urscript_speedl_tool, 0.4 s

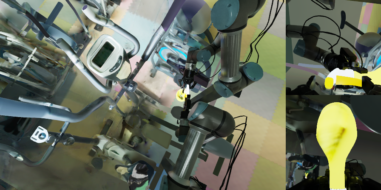R 321 1138 288, -13 42 -90, 99 0 -14, 30. L 319 1083 245, 14 -1 99, 11 99 -1, 88. Camera 2052, 0 97 23, 100 0 0

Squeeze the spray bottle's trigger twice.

speedl(in_tool([0.001, -0.001, -0.001, 0.00, 0.00, 0.00]), a=5) # right
rq_move(254) # right
speedl(in_tool([0.000, 0.000, -0.036, 0.00, 0.00, 0.00]), a=5) # left
rq_move(0) # left
